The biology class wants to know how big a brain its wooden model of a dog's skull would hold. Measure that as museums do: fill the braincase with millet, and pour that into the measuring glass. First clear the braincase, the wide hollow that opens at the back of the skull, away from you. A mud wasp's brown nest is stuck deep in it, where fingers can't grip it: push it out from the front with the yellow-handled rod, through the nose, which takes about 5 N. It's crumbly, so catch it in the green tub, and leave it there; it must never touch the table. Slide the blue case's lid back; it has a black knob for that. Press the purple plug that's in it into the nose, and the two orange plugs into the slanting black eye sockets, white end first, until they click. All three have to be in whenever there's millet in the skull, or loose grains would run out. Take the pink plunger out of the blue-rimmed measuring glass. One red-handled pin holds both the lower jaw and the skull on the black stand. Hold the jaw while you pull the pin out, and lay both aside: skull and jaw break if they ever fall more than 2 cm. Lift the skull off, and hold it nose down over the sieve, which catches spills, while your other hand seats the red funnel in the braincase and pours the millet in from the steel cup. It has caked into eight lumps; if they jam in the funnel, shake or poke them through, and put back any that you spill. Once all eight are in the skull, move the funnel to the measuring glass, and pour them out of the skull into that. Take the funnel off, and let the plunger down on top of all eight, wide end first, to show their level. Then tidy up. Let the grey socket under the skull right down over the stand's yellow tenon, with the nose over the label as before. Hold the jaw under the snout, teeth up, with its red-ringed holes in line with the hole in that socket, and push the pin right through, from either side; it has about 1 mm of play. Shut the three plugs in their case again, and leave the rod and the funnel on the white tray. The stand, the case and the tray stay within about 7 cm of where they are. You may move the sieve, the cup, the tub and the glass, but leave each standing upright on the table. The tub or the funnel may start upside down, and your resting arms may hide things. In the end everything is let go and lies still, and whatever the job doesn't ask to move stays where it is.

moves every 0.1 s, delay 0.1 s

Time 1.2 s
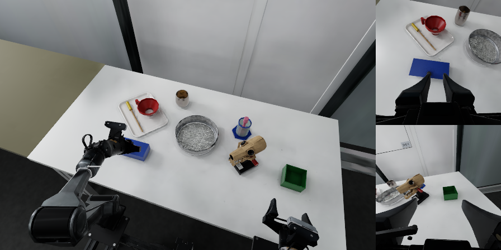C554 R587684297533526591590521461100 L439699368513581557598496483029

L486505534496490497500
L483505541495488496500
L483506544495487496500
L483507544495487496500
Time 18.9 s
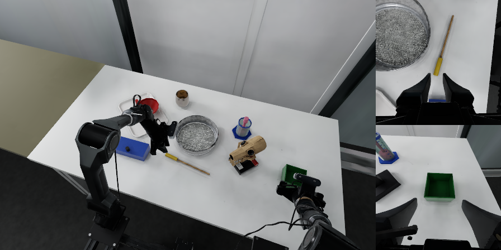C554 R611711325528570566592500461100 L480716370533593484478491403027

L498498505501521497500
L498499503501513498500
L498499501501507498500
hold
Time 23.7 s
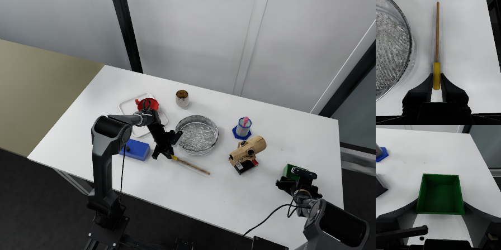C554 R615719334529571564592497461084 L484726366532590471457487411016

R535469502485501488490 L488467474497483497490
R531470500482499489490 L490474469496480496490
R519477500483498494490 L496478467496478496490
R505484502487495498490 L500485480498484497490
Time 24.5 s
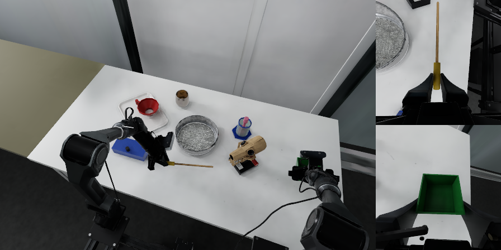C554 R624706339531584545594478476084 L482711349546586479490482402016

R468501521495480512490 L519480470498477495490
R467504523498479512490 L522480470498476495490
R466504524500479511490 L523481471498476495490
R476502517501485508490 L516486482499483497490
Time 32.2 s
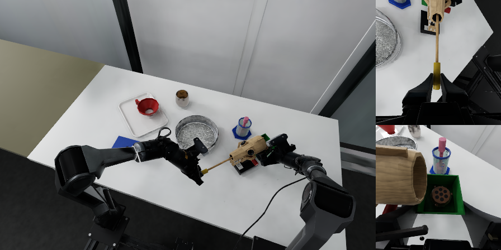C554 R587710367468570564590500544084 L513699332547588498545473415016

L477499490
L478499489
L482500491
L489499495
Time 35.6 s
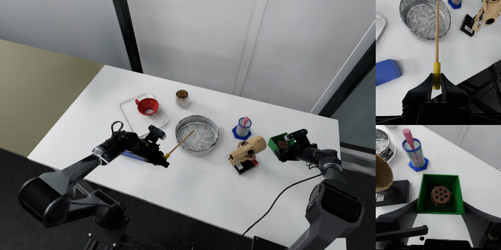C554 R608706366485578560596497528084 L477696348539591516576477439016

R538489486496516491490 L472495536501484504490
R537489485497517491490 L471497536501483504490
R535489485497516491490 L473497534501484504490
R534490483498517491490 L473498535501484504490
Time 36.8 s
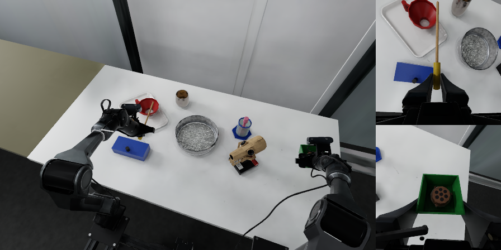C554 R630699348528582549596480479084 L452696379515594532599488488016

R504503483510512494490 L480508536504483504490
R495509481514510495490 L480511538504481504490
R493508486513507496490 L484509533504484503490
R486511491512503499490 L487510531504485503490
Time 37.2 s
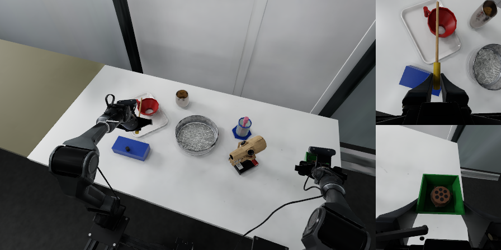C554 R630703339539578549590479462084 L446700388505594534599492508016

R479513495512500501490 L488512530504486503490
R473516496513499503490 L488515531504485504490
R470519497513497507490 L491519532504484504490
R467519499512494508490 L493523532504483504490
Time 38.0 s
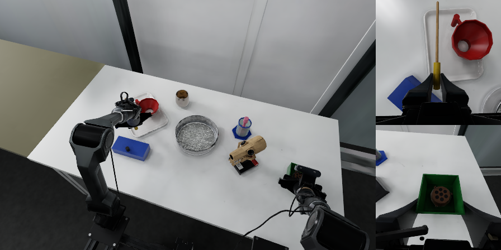C554 R616715333531572562591497459084 L438715402484593533591500542016

R494514504504497501490 L503519519504493501490
R496509504503498500490 L503515514504496501490
R497506504503498500490 L504512511504499500490
R498504503 L504511509503501500490
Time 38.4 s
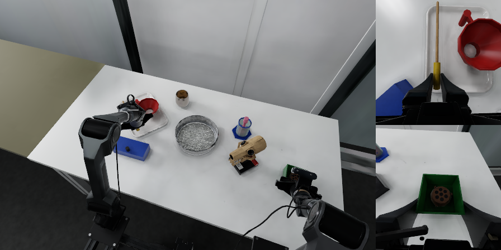C554 R614719333528571564592499460084 L438722405479592533586501550016

R498504503 L504511507
R498504503 L504511505
R498504502 L504510504
R498503502 L504508503
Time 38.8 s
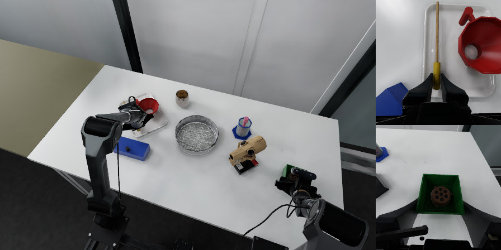C554 R614720333528571564592500460084 L438725407479592534586501551016

R498502502 L504508503
R498502502 L503509503
R498502502502499500517 L504507502
R499501502501499500517 L503505502
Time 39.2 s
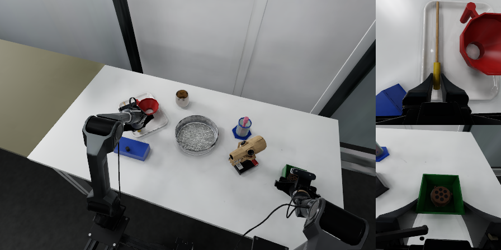C554 R614721333528571565592500461086 L438727407479592534586501551016

R500501501500500500511 L504503502
R499503499 L504503502
R499503499 L503503502
R499502499 L503503502
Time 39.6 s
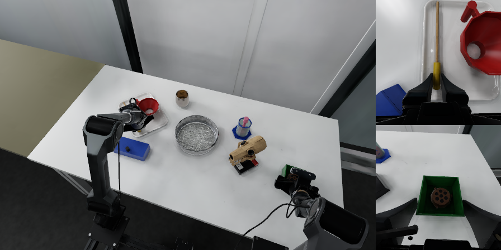C554 R614720334528570566592500461099 L438728407479592534586500551016

R500502499 L503502502501501500514
L502501501500500500514
L501500501500500500509
hold
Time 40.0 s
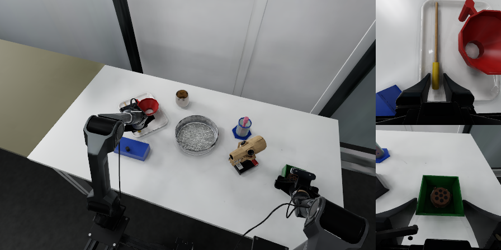C554 R614721334528570566592500461099 L439728407480591535587500550028

hold
hold
hold
hold
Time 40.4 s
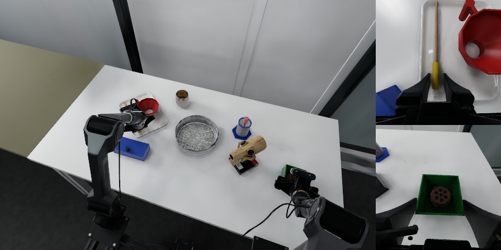C554 R614721334528570565592500461099 L439728407480591535587500550028

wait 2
R497491492 L502490495
R494483484 L505480490
R481475477498497499500 L505467481500504500500
R471471472497494498500 L503460471499508500500
R464475475494490494500 L497465465498514501512
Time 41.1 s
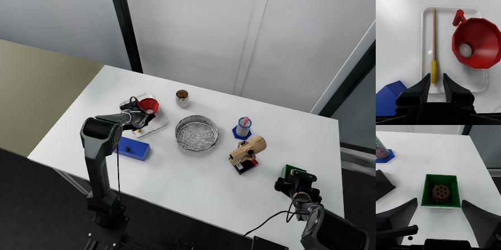C554 R610715329528571565592499462099 L440721405481591537588499547028

R460480480492488491500 L494472463498517501512
R471488486493490492500 L494484472498514501505
R486485479493494491500 L492487473499515500500
R496479471492497489500 L492486471500517500500
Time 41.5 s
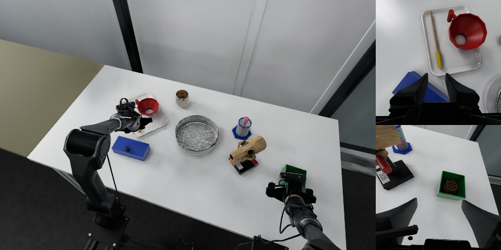C554 R599708324526573563596488474099 L439712395487592538595501532039

R499480462488501491500 L492486467501520500500
R500485456484504495500 L492488468501521499500
R500491465487505499500 L495492477501515499500
R490490475491501507500 L495494476501516499500
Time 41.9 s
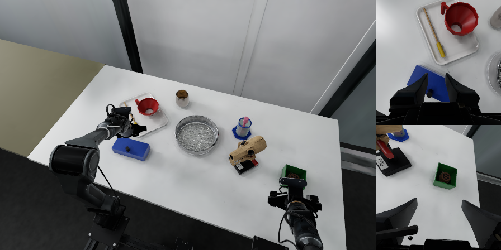C554 R599703313533579552594477475099 L437708385495592538599500511039

R482487481495496513500 L493495472501517500500
R475480489501491516500 L492498467501521500500
R471476497506488517500 L492501465501522500500
R474470505511486513500 L493505466500521500500
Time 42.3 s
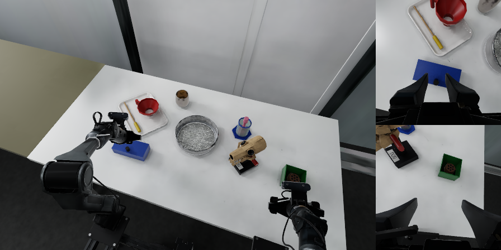C554 R593699307520585548597489480099 L434706376504592539600500490039

R478466510514485510500 L495506469500519499500
R486474508511490506500 L498505479500512499500
R490475507512491502500 L500503488500506499500
R493476506511493501500 L501501494
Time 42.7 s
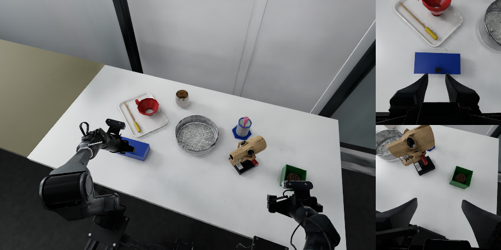C554 R587690309502580559600502494099 L432708368512592538596499471039

R495475506512493500500 L501501495
R496478505510495500500 L501501495
R497481503508496499500 L500501496
R498484502507496499500 L500501497
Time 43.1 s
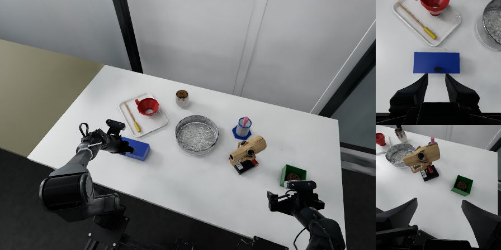C554 R585684310497574568600504500099 L433708368512591538596499471039

R498485501507497498500 L500501498
R498486501507497498500
R498486501506497499500
R498486501506497499500
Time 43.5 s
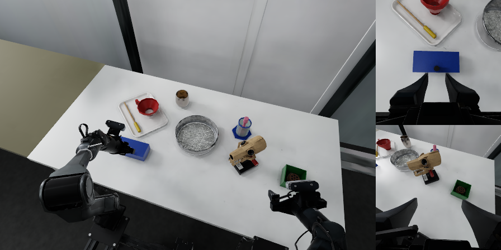C554 R585681311496569572600502504099 L433708367513592538596499471039

R498488501505498499500
R499491501504499499500
R499494501
R500495500
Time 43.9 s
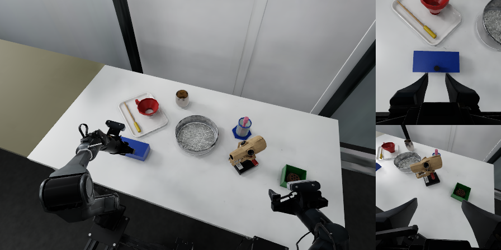C554 R585678311494567574600502506099 L433708367513592538596499471039

R500495500
R499495500
R499496500
R500498500
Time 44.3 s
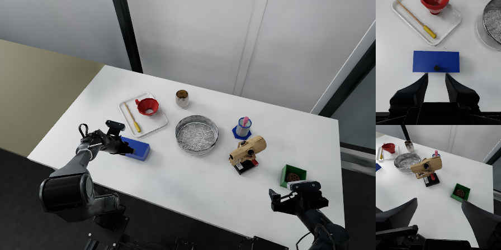C554 R585677311494566575600501506099 L433708367513592538596499471039

hold
hold
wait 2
L501509504
L502515508
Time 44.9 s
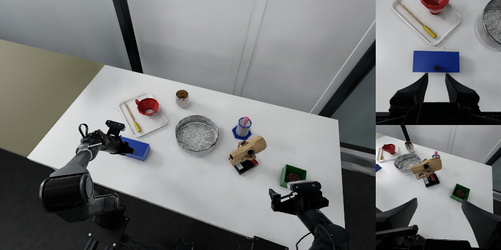C554 R585677311495566575600501506099 L433708367513592538596498471039

L502519510
L502518511
L502515510
L501512508
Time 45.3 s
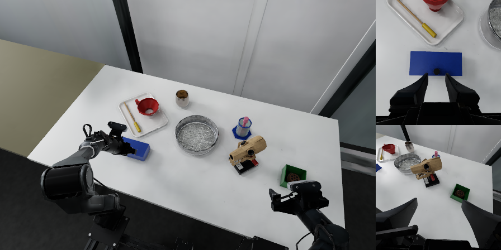C554 R585677311495566575600501506099 L433713369513592538596498472039

L501511507
L501510506
L501510505
L501509505
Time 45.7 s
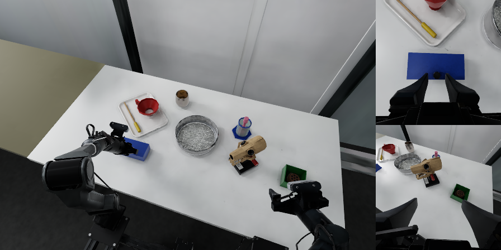C554 R585677311495566575600501506099 L434716371513592538596498472039

L501509504
L500506504
L500504502
L500503502
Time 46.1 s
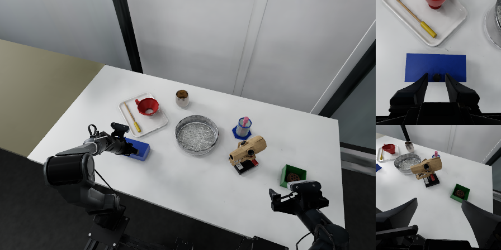C554 R585677311495566575600501506099 L434718372514591538596498472039

L500503502
L499503501
L500503501
L500502501500500501469
L500501501500500501469
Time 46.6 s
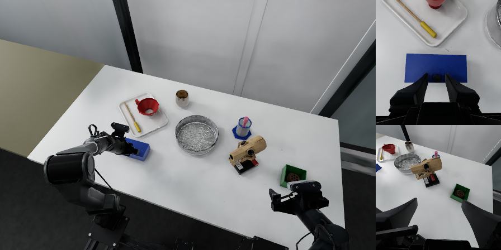C554 R585677311495566575600501506099 L434718372513591538596498471032

L499501500500500501483
L499501500500500501493
L499500500500500501493
L499500500500500500493
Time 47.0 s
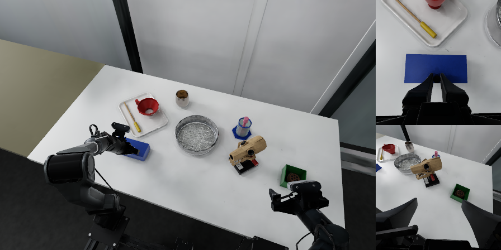C554 R585677311495566575600501506099 L434719372513591539596499471016

hold
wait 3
L503500508
L505500516
L507500523
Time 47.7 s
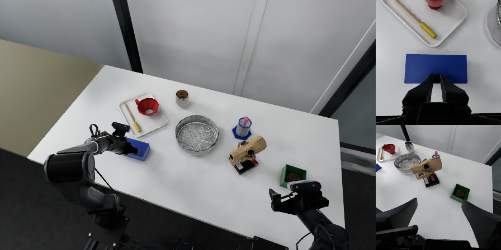C554 R585677311495566575600501506099 L435719374513591539596499471016

L508500526
L505500518
L505500516
L504500515
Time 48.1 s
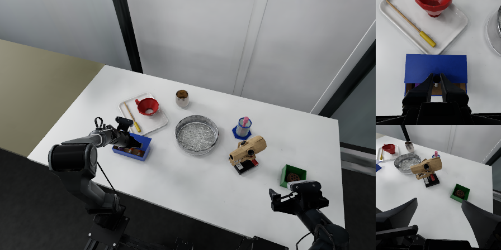C554 R585677311495566575600501506099 L437719380513591539596499471016

L504500516
L503500511
L503500510
L503500509
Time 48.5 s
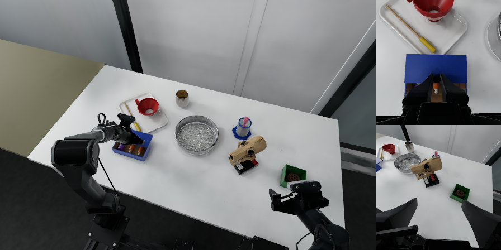C554 R585677311495566575600501506099 L438719385513591539596499471016

L503500509
L502500507
L502501507
L503501508
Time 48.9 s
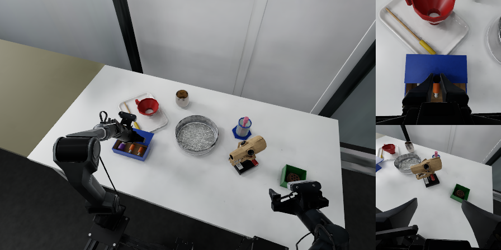C554 R585677311495566575600501506099 L439719387513591539596499471016

L503500508
L502500505
L501501502
L501501502500500500520
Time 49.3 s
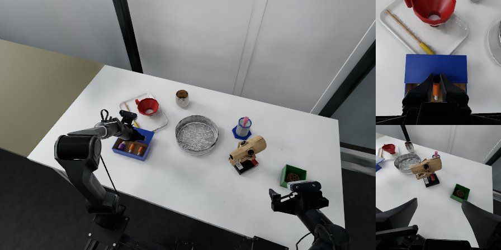C554 R585677311495566575600501506099 L439719389512591539596499471016

L501501502500500500520
L500499502500500500513
L500497502
L500497502
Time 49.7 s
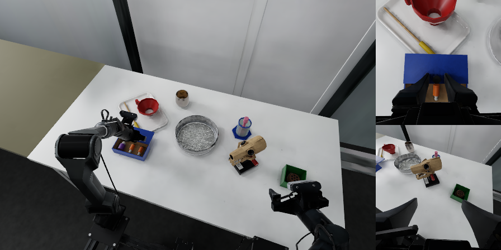C554 R585677311495566575600501506099 L439720389512592538596499471035

L501498501
L501498501
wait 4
L499488496
L498477493
L497468490
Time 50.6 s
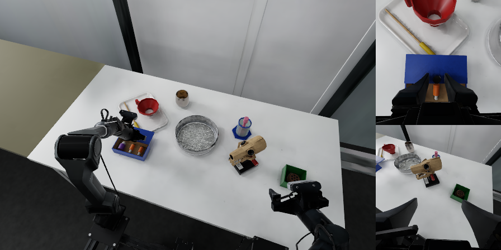C554 R585677311495566575600501506099 L440718388513592538596499471035

L496465490
L496477492
L496489496
L497497498
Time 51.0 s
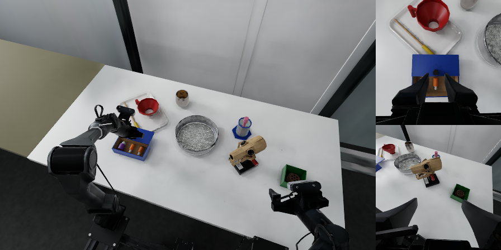C554 R585677311495566575600501506099 L439708386513592538595499470035

L498498499
L498498500
L498498500
L498498500
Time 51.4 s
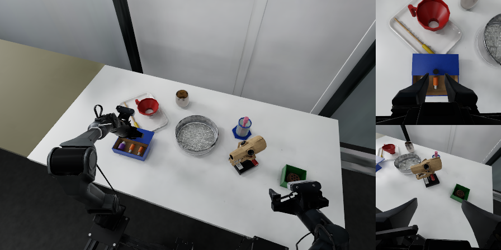C554 R585677311495566575600501506099 L439708386513592538595499470035

hold
hold
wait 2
L497501489497500501491
L494502480495500501491
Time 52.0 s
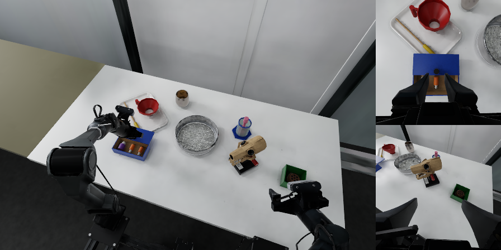C554 R585677311495566575600501506099 L438707385512592538596499471033

L493503475494500502495
L495506479495500501500
L496510484496500501500
L497512488497500500500
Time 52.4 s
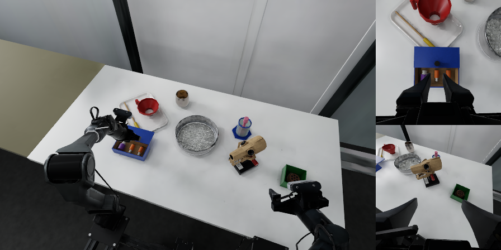C554 R585677311495566575600501506099 L436707380511593534596500471027

L498513489497500500500
L498512492
L499511494
L499511495499500501500
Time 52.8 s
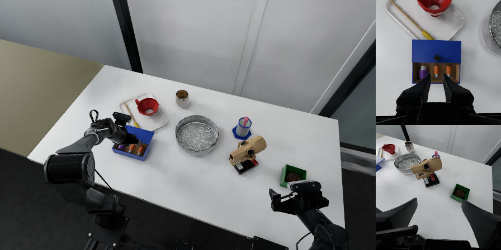C554 R585677311495566575600501506099 L435710377510594531596499471027

L499511495
L499511495
L499509496
L500507497
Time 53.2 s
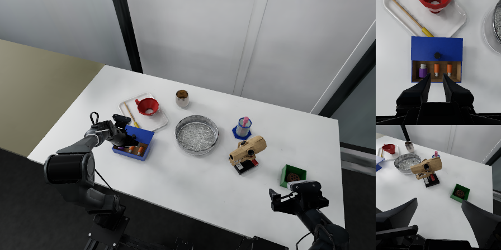C554 R585677311495566575600501506099 L435712375510595531596500471027

L500506498
L500506498
L500505499
L500505499
L500504499
